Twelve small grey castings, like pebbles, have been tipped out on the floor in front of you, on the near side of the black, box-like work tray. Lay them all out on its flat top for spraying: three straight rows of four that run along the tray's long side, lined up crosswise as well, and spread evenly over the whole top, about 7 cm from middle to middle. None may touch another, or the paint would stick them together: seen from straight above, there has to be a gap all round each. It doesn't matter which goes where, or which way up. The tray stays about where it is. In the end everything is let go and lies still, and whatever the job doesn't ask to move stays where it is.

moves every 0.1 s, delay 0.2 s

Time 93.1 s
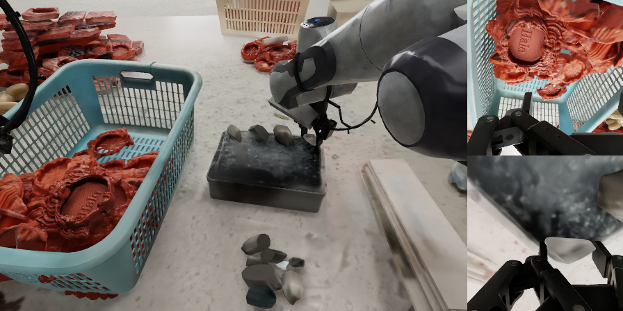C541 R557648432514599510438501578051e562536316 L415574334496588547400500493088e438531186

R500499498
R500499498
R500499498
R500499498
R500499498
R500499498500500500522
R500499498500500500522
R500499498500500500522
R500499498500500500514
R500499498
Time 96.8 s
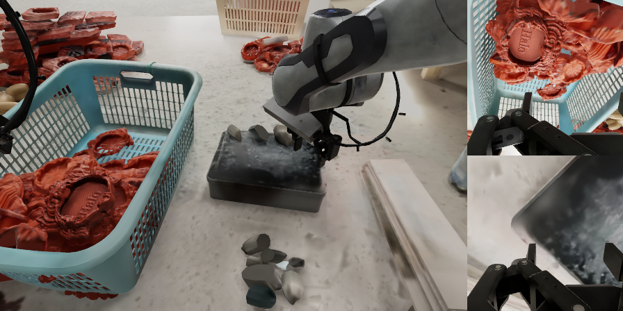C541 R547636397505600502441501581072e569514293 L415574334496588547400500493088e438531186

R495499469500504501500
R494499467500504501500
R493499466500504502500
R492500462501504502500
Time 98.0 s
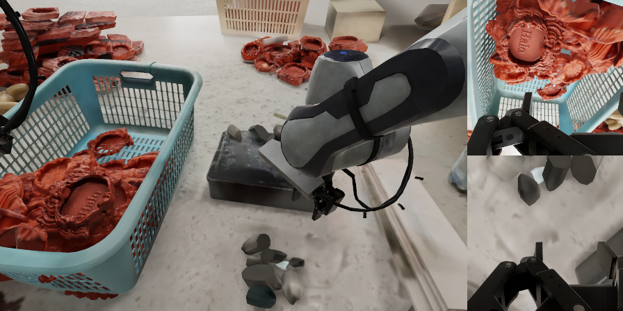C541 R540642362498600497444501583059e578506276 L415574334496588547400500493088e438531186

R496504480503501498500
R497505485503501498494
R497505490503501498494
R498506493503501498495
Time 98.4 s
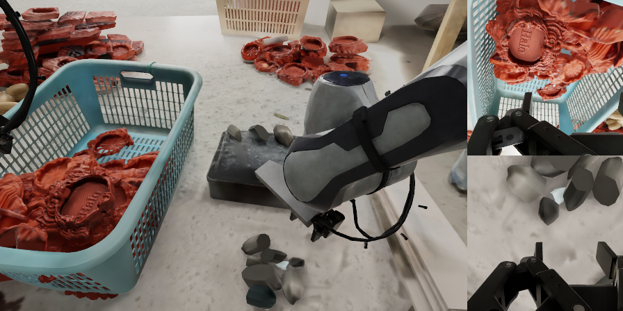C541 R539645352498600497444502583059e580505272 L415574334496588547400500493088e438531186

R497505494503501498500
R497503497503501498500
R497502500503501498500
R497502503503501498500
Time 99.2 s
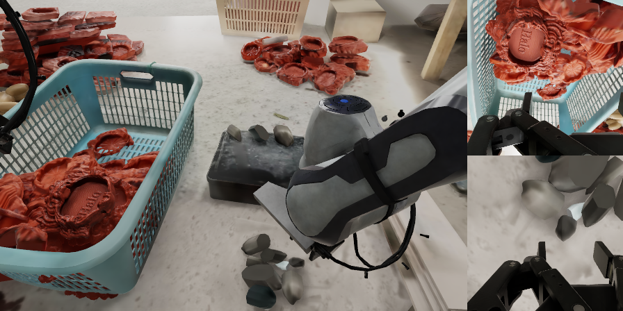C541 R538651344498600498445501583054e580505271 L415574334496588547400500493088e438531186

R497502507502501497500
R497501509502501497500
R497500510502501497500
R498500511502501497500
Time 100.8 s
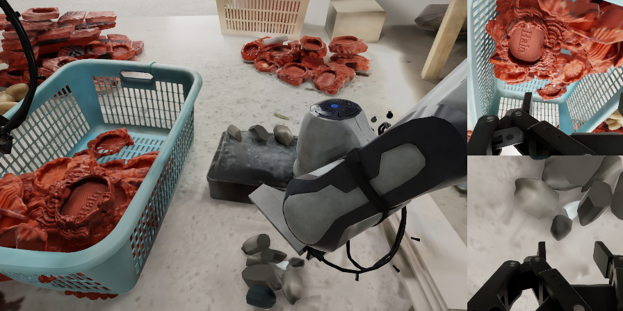C541 R537652346501600500446500584054e577506273 L415574334496588547400500493088e438531186

R500498498
R501498498
R501498498
R501498498
R501506498
R501513498
R501521498
R500529499
R499532500
R498533501
R497529501
R497525502
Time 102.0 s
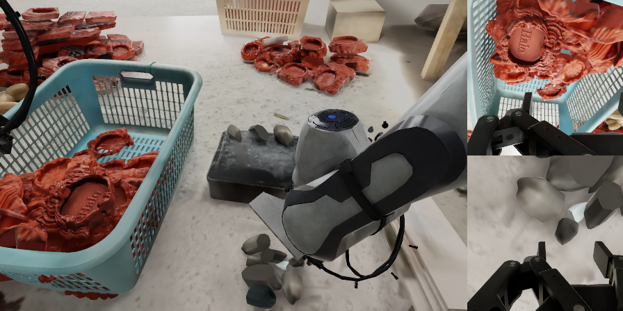C541 R538657345502600500445501584054e575507276 L415574334496588547400500493088e438531186

R498519503
R498515504
R498511505
R497509505
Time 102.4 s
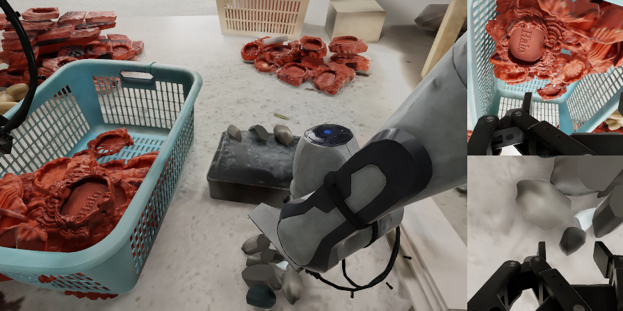C541 R538663344502600499445502584054e571509280 L415574334496588547400500493088e438531186

R497507505
R497507505
R497507505
R497507505
R498507505
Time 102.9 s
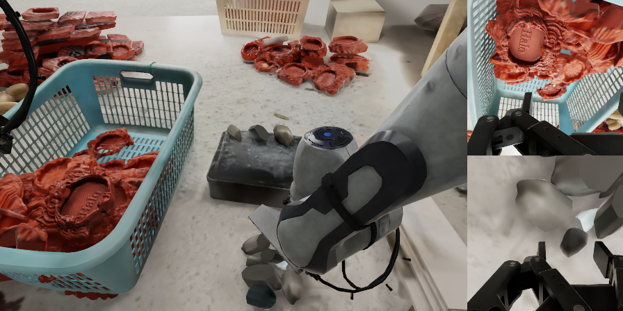C541 R538664344502600499445502584054e570509281 L415574334496588547400500493088e438531186

R499506504
R499504502500500501460
R499501501500500501460
R500499500500500501460
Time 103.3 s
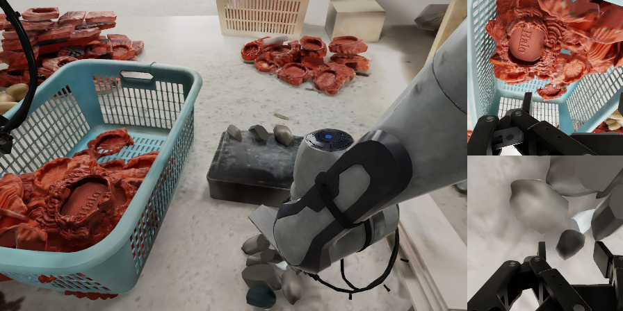C541 R537665345501600500445501584053e568510282 L415574334496588547400500493088e438531186

R500498499500500500463
R500498499500500500469
R500498499500500500469
R500498499500500500469
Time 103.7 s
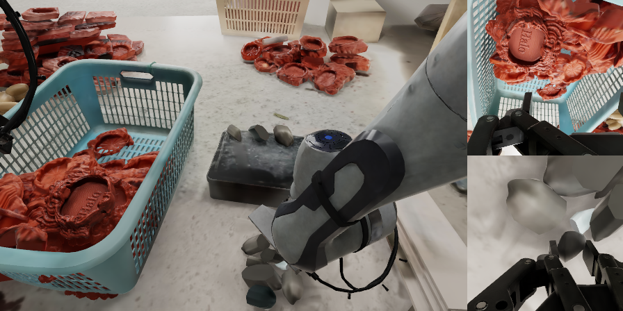C541 R537666346500600500445500584031e568510283 L415574334496588547400500493088e438531186

R500498499
R500498499
R500498499
R500498499
R500493499
R500487499
R500477499
R501468498
R502457497
R504448497
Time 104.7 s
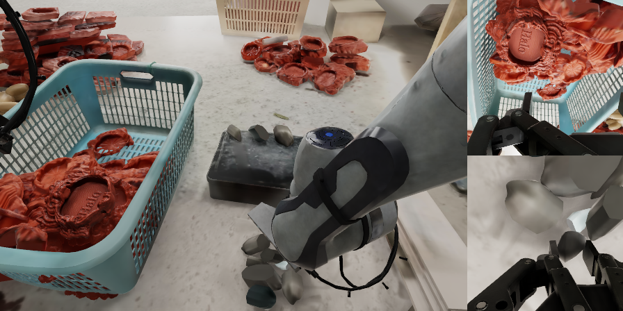C541 R536664346499600500445500584031e569509281 L415574334496588547400500493088e438531186

R504444497
R504444496
R505460497
R506476497
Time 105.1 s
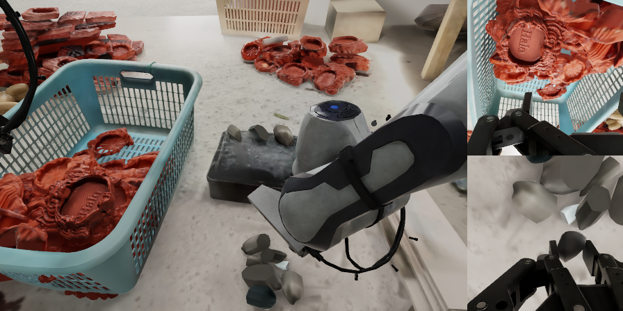C541 R536651346499600499444500583031e577506273 L415574334496588547400500493088e438531186

R508490498
R509499498500501497490
R509502498500501497490
R508502498500501497490
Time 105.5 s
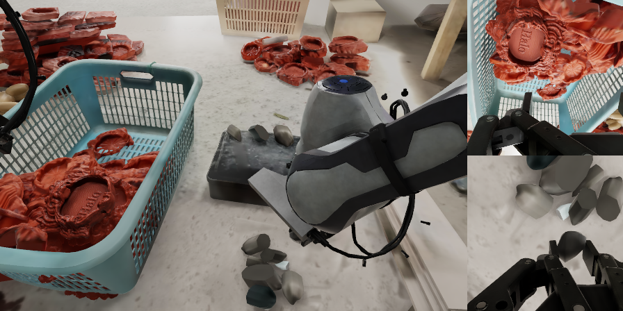C541 R535642346497600500444499583031e583504266 L415574334496588547400500493088e438531186

R507501498
R504500499
R501499499
hold
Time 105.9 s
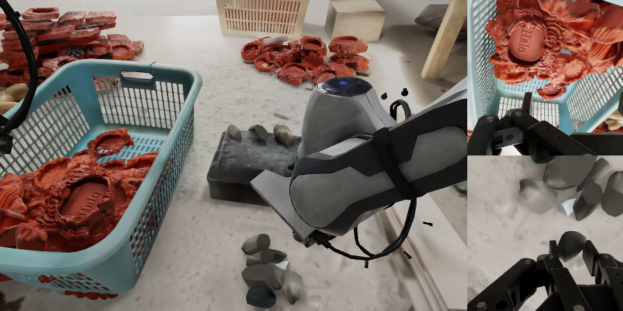C541 R537643346500600500445500584031e584504266 L415574334496588547400500493088e438531186

R498499499
R498499499
R498499499
hold
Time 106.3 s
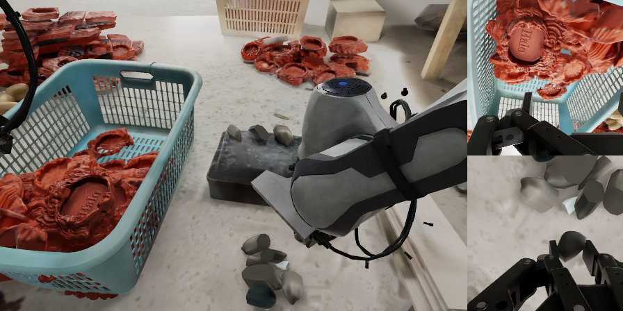C541 R537643346500600500445500584031e584504267 L415574334496588547400500493088e438531186

hold
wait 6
R496495510503494499490
R491490520506487498490
R485484533508482497490
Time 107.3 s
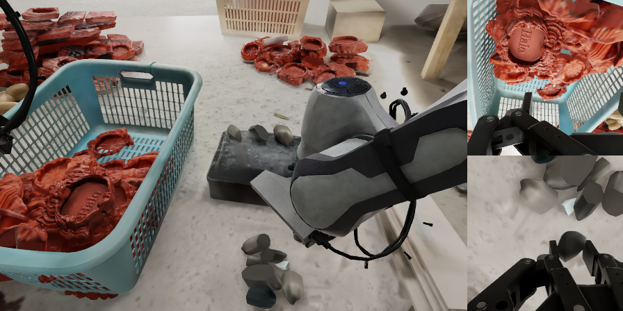C541 R537643346500600500445500583031e584504266 L415574334496588547400500493088e438531186

R479481542510479497490
R481485539508483498490
R479489541507484498490
R478493544506484497490
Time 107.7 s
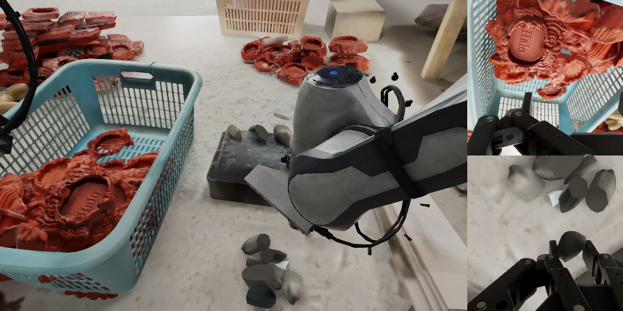C541 R534638352502600508434496575031e584504266 L415574334496588547400500493088e438531186

R476496548507483496490
R474499553507483496490
R472502555507483496490
R471504557506483496490
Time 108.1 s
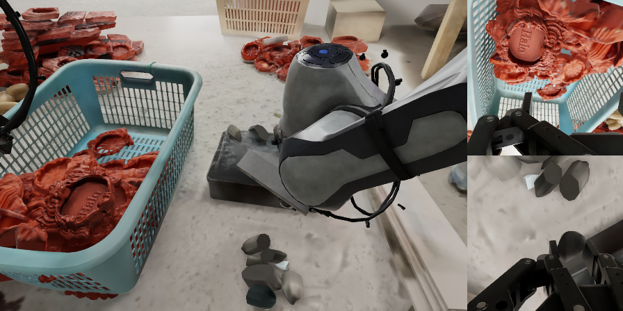C541 R530632362502599515424491565031e582504268 L415574334496588547400500493088e438531186

R475507547505486496490
R475509548505486496490
R473510549506485496490
R471509553506484496490
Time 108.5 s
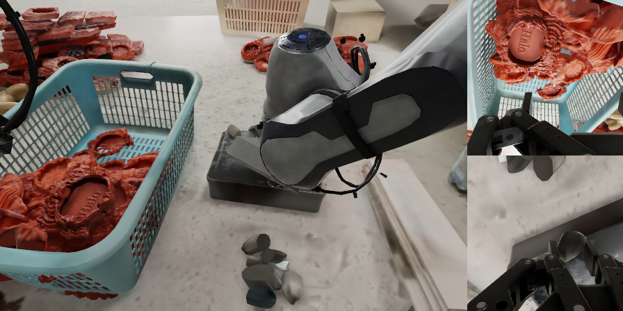C541 R524629374502598521416490554031e576506274 L415574334496588547400500493088e438531186

R475510545505487497490
R475512547505486497490
R474514549506485497490
R472515554506484497490
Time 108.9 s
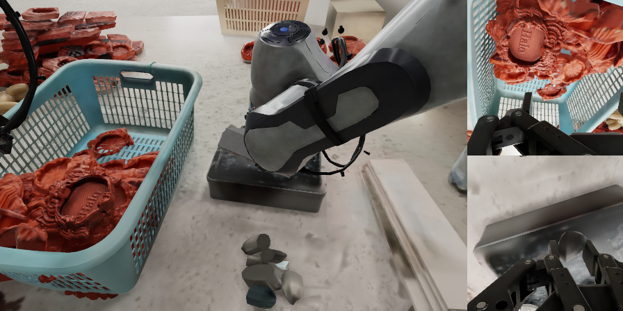C541 R519628385502596527410489543031e571508279 L415574334496588547400500493088e438531186

R476516546505487497490
R476517548505487497490
R475517550505486497490
R472517555506484497490
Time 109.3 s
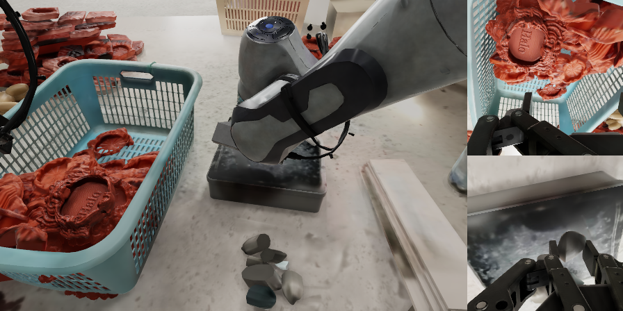C541 R513627395500595532406490532031e566512285 L415574334496588547400500493088e438531186

R477517545505487498490
R476520546505485498490
R474522547506483498490
R475521545506484498490
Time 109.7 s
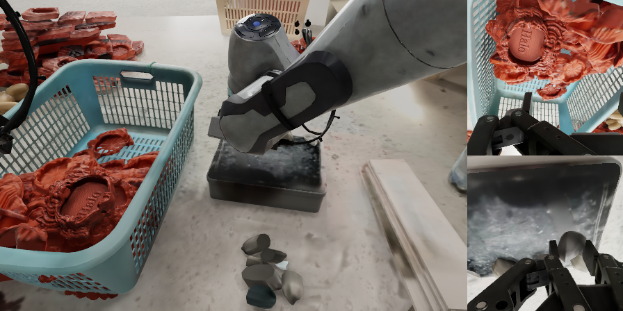C541 R508627406499593537403491520031e561516291 L415574334496588547400500493088e438531186

R477529542506483498490
R480535536506483497490
R482538530506483497490
R486534523504487498490
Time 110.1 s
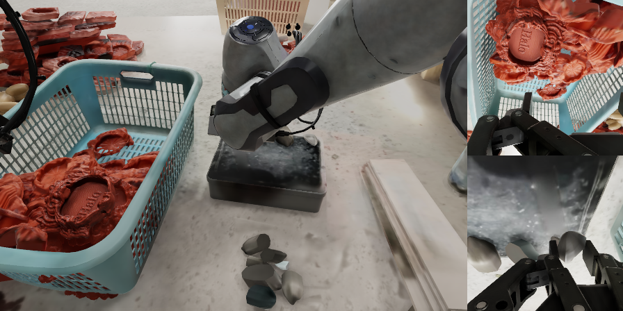C541 R503629416496590543401492506031e558521297 L415574334496588547400500493088e438531186

R488532517503491499490
R490529513501494500490
R491528510501496500490
R492528509500496500490
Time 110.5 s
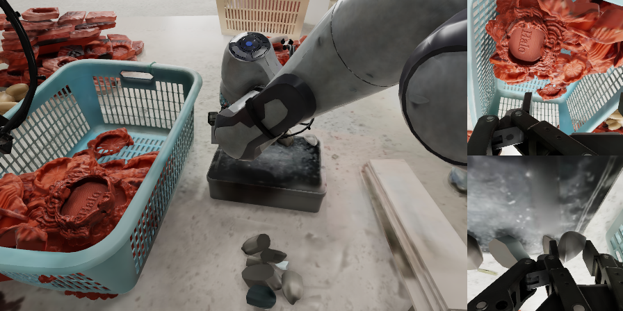C541 R501634421493589546400494497031e555525302 L415574334496588547400500493088e438531186

R492527509500496500490
R493527509500496501490
R493527509501496501490
R493528509501497501490
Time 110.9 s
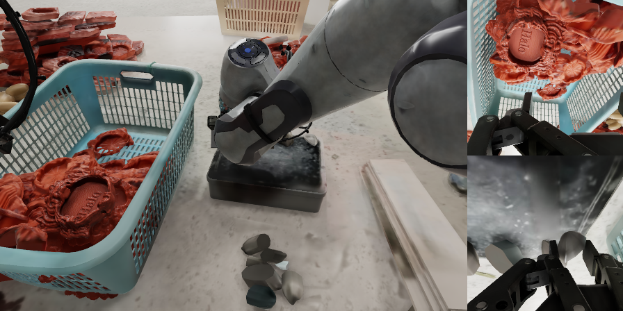C541 R501637421493589546400494496031e554527303 L415574334496588547400500493088e438531186

R493526508500497500490
R494523507500497500490
R494520508
R494518508500497500490
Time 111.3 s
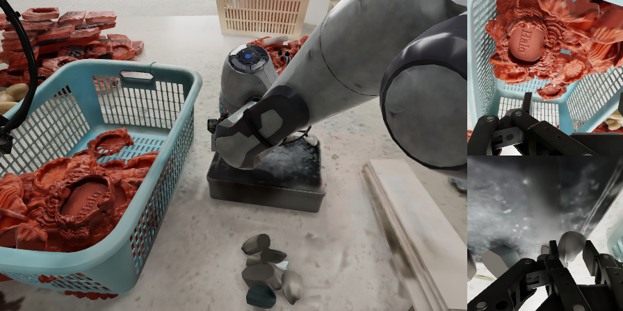C541 R500640421493589546400494495031e554528304 L415574334496588547400500493088e438531186

R494518507500497500490
R494518507
R495517506
R496514505
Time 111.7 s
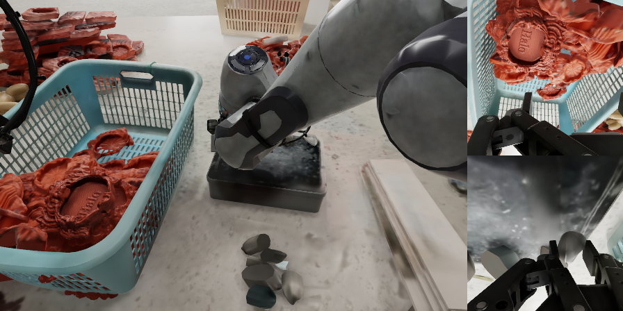C541 R500641422493589546400494495031e553529305 L415574334496588547400500493088e438531186

R498508504
R499502502
R499497499
R500497497
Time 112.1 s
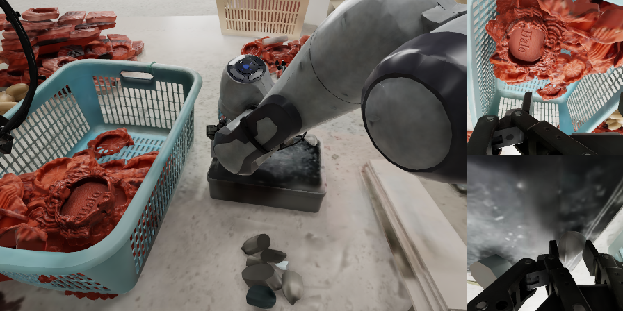C541 R499645424492588546400494493031e552532307 L415574334496588547400500493088e438531186

R500497496
R501498496
R502498497
R502498497
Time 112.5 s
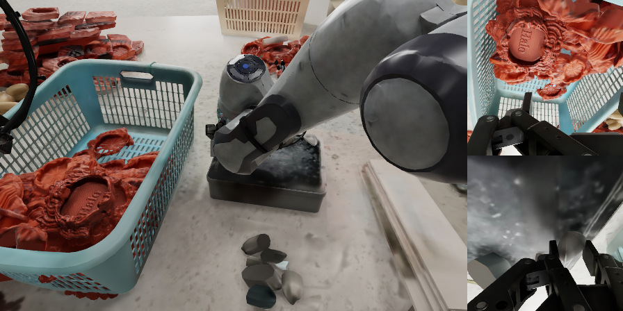C541 R498645424491588546400494492031e552532308 L415574334496588547400500493088e438531186

R502498497
R502498497
R502498497
R502498496
R502499496
R502500496
R501501497
R500501498
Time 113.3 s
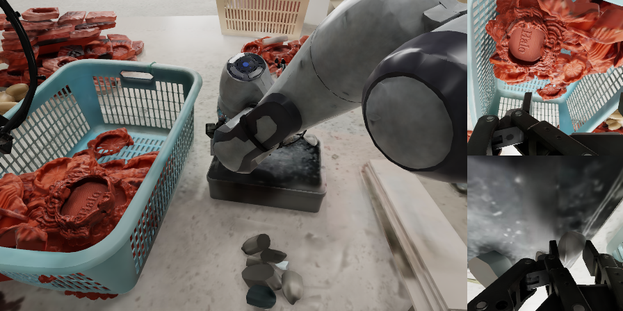C541 R499644424492588546400494493031e553532307 L415574334496588547400500493088e438531186

hold
hold
hold
hold
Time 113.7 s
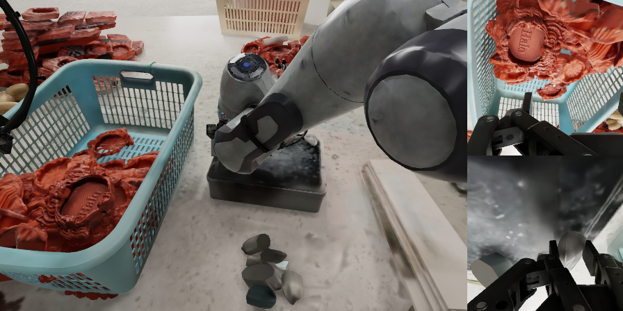C541 R499645423492589546400494493031e553531307 L415574334496588547400500493088e438531186

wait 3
R500500501500500501526
R500500501500500501525
R500500501501500501526
R500500501501500500517
R500500501501500500505
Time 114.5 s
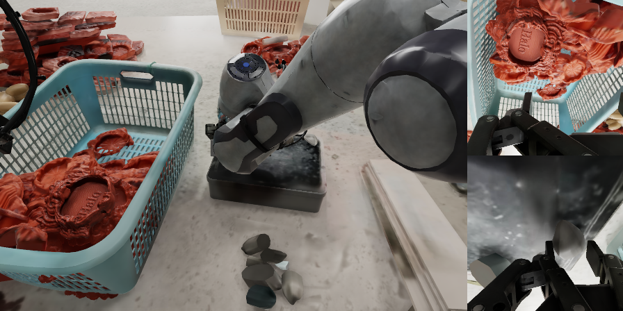C541 R499645423491589545400494493045e553531307 L415574334496588547400500493088e438531186

hold
hold
hold
hold
hold
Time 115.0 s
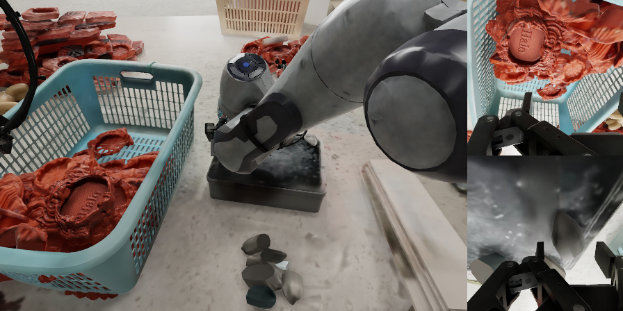C541 R499644423492589546400494493057e553531307 L415574334496588547400500493088e438531186

hold
hold
R501493496
R502486492
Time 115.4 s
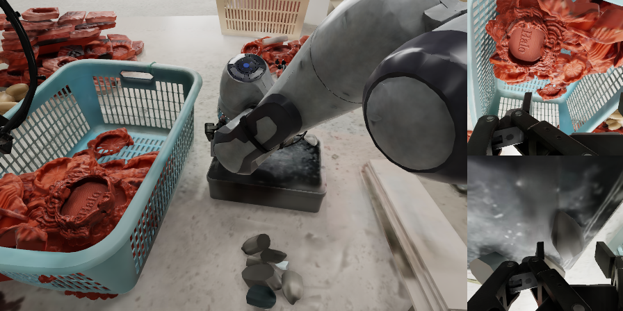C541 R499644423491588546400494492057e552531307 L415574334496588547400500493088e438531186

R503474486
R504464480
R506462475
R508464470
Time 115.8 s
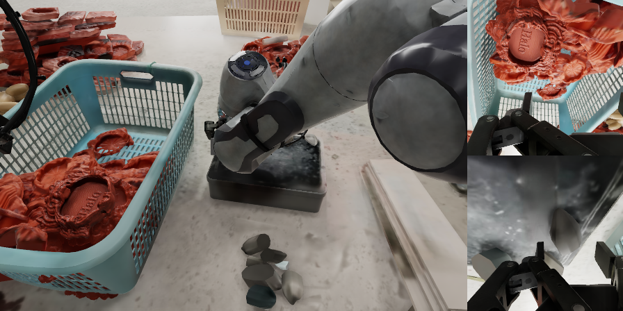C541 R499641422491588547401494492057e553529305 L415574334496588547400500493088e438531186

R511475461
R514485453
R513494458
R513501455496498497500
